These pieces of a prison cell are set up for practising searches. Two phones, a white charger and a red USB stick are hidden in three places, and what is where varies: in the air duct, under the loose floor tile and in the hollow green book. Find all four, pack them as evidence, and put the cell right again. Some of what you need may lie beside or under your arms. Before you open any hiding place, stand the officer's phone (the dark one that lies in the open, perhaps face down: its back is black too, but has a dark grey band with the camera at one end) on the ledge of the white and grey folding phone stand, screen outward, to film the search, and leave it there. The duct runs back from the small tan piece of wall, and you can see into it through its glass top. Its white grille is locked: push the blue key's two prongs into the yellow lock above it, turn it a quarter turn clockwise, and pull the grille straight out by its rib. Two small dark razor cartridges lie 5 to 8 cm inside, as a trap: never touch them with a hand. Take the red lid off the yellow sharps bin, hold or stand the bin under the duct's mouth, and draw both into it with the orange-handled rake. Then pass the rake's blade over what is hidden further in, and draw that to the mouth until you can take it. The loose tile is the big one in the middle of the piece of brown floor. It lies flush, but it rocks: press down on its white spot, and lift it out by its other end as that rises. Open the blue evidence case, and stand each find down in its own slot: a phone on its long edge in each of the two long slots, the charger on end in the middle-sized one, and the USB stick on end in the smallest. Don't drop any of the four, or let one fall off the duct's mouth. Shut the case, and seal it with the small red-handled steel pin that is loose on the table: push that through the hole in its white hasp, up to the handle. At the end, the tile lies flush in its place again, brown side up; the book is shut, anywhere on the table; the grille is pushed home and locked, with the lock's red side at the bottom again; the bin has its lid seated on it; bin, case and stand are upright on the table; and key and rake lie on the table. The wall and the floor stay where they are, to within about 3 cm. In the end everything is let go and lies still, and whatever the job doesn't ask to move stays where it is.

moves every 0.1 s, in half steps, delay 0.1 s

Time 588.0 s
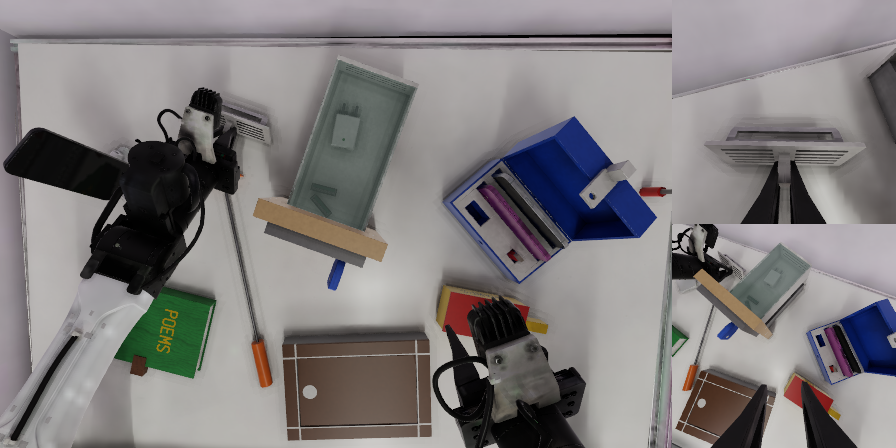C595 R533591218480583552593500536036 L455643278525567570594501466010

L496502500
L494504499
L494504499
L494502499
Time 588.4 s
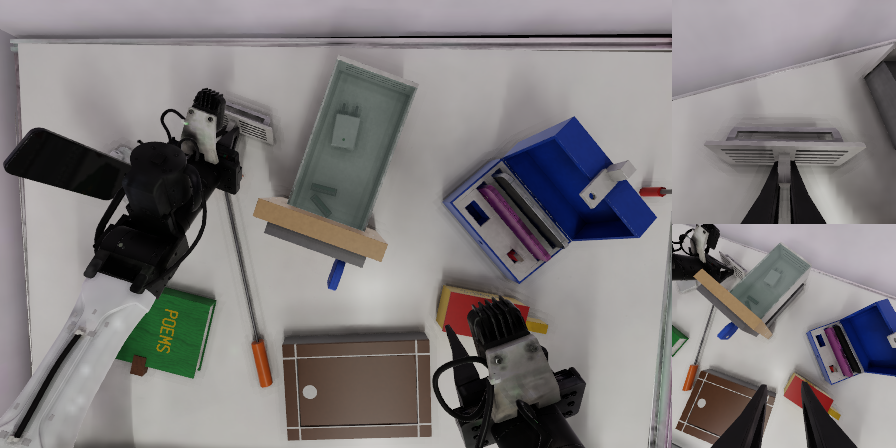C595 R533591218480583552593500536036 L455643278526566570594501465010

L494502499
L494504499
L494502499
L495502497
L496502498
R508510493496490495500 L496502498497498501523
R517520489492480489500 L497502496497498501523
R532538478485464481500 L499502497497498501520
R548554469480452474500
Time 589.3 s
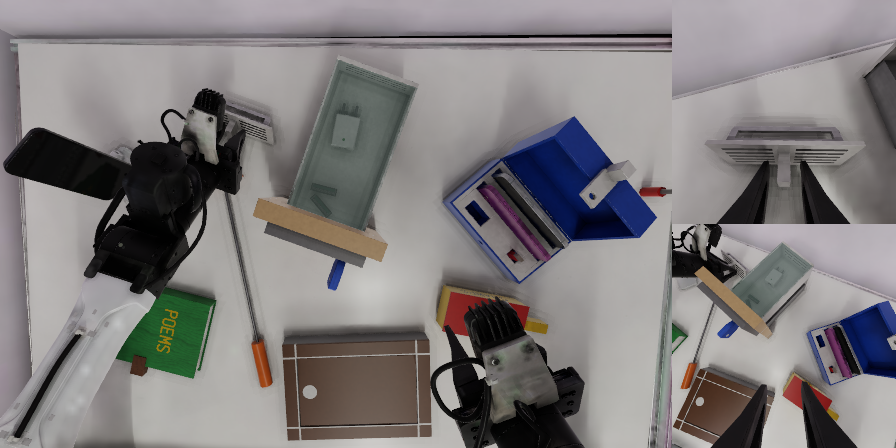C595 R532592217479584550591498542036 L455643278526567570594501465031

R559562461473442470500 L493482487
R565560457472438467500 L489460478
R562554454473434470500 L489450474
R560562450471432469500 L493420478506500497500
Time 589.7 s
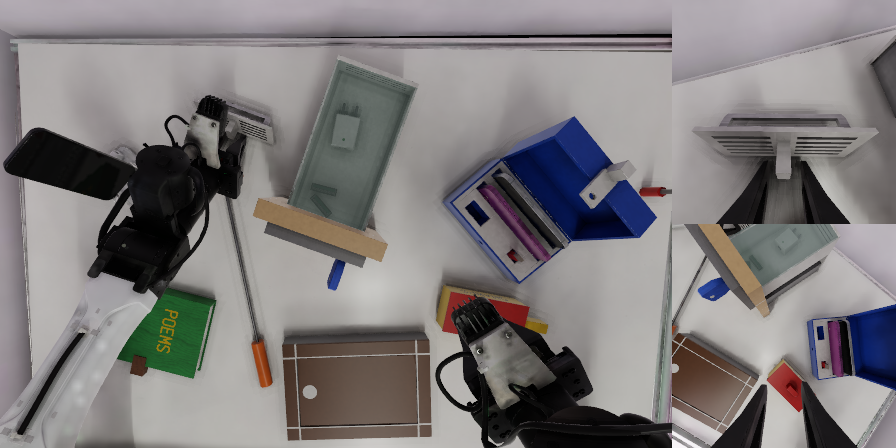C595 R540599214481591536577491563036 L454647274525570567594501465031

R561568448467432467500 L497412492509500496500
R561568448467432467500 L502418501512500495500
R561570448467434467500 L503428508511500497500
R562566446467436469500 L502440505511500497500
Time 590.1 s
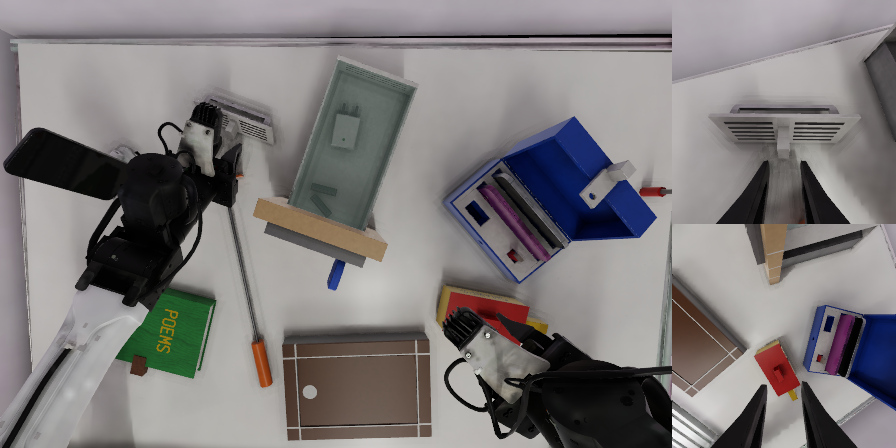C595 R547607209487597520554489584036 L453644272525570567594501465031

R558558449467440472500 L502442505511500497500
R555552454471446474500 L502440505511500497500
R548554460474458480500 L504440509511500497500
R544558464478468482500 L503448511511500497500
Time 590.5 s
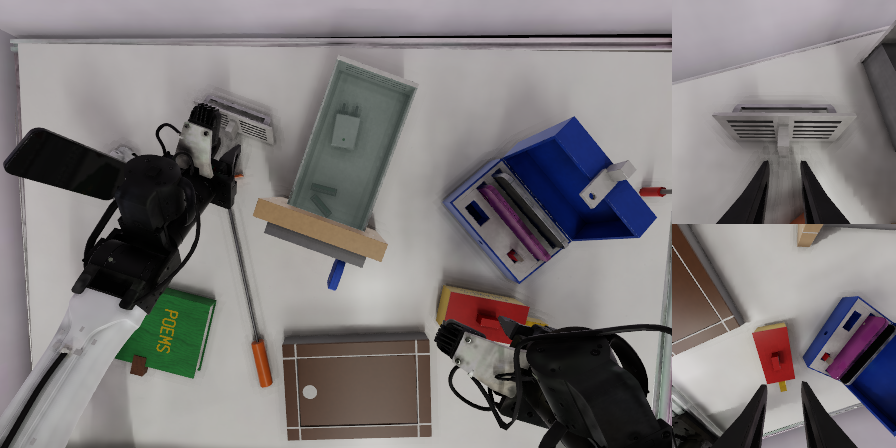C595 R552614205495600509530493595036 L453640272525569568594501465031

R536554474482480486500 L503470508505500498500
R527548483487488491500 L500496504
R521532490491494495500 L501510503
R519520494495496497500 L501510503
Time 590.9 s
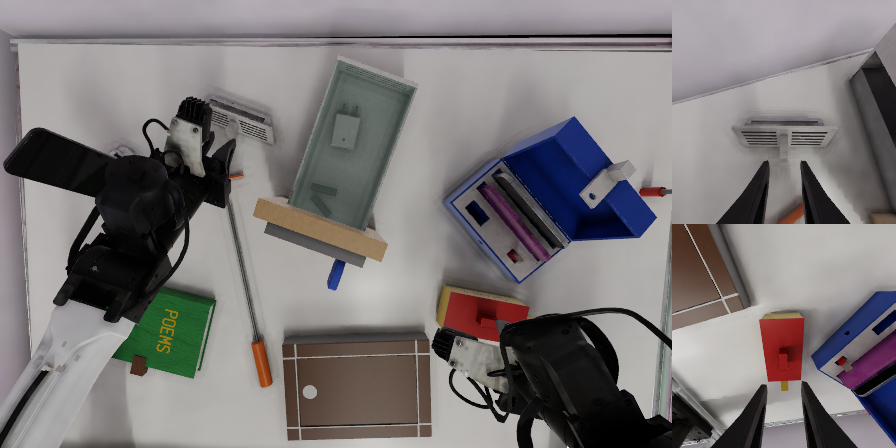C595 R554621202500600502522498598036 L453635273526567570594501465031

R518512496 L501510503
R516510495 L501510503
R517506493495500497500 L501510503
R517506493495500497500 L502512501
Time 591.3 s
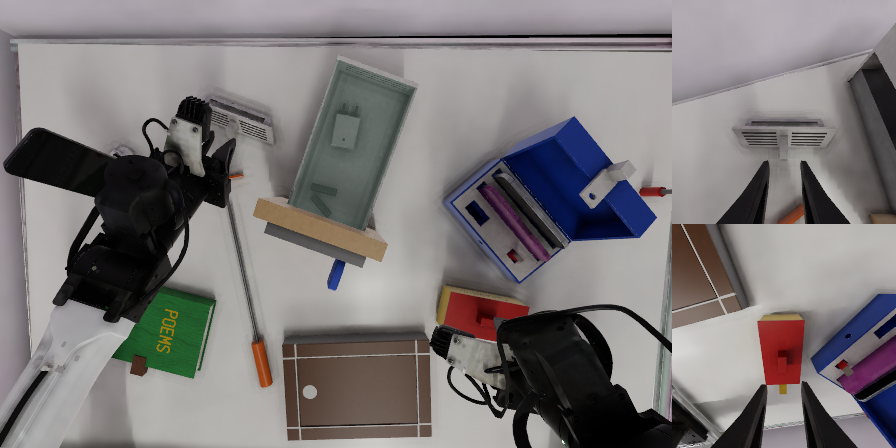C595 R554622203499600503521497598036 L453634273526566570594501465031

R515506492495500497500 L501516498
R512504490 L499518497
R506502492 L497518496
R504500493 L499518497
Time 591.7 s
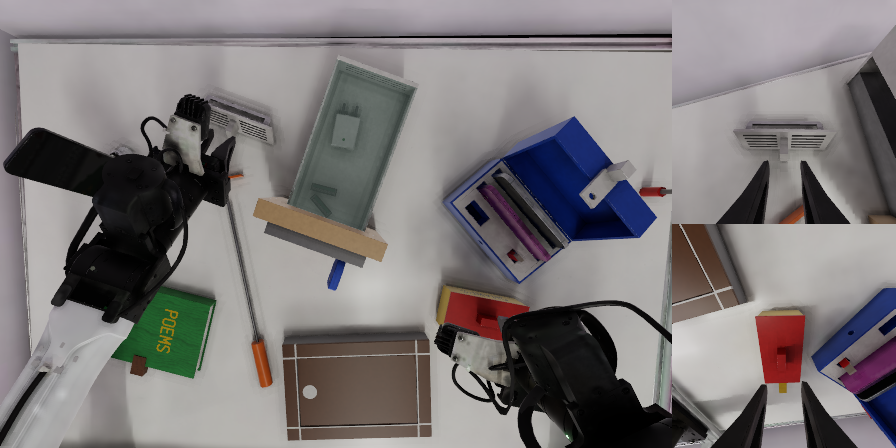C595 R556623203500600502521498598036 L454634273526566571594501465031

R503498495 L499518497
R503498495 L499516497
R502498496 L498510499
hold
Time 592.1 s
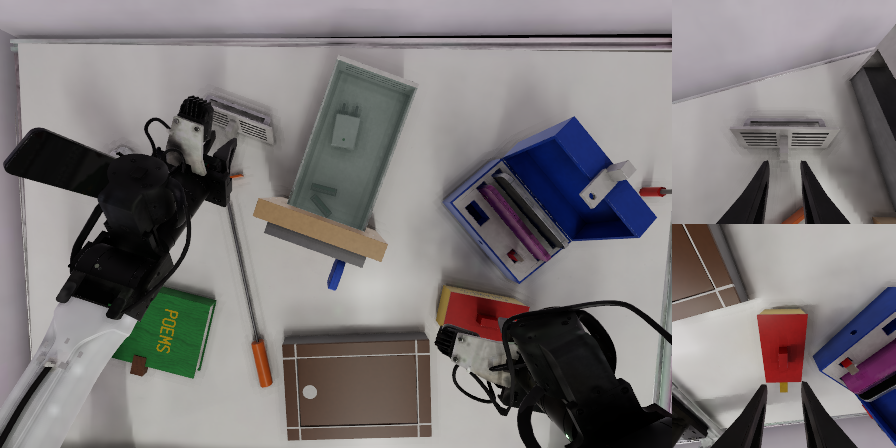C595 R556623202501600501520499598036 L453636273525567570594501465031

hold
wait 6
R499520502
R499538502499502502500
R498550504
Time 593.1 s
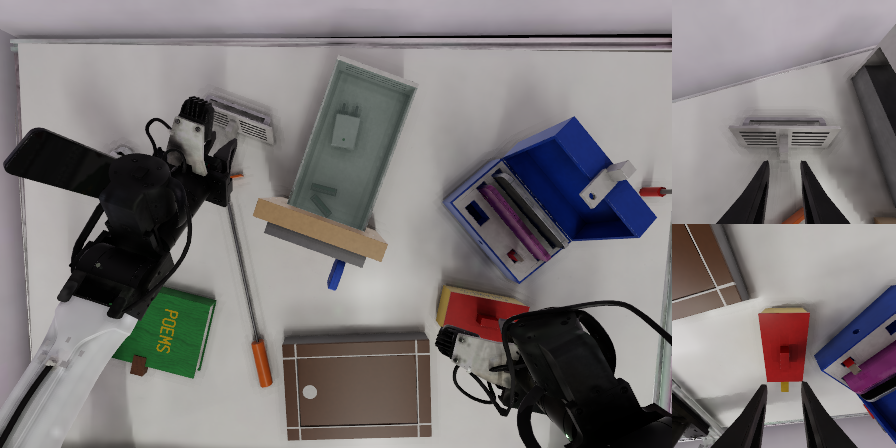C595 R557625201502600499520501598036 L453636273525567569594501465031

R494538511
R492536516
R490536515
R492540511
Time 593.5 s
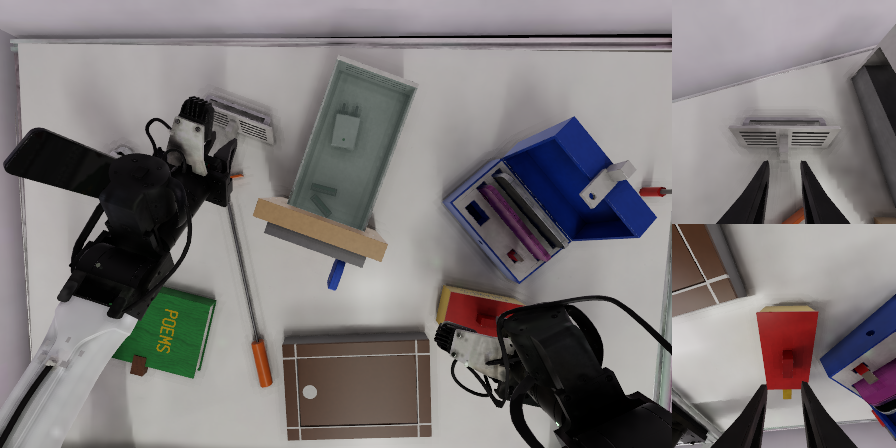C595 R558629201501600499521500598036 L453636273525567569594501465031

R490538511
R490534511
R490532511
R490532511
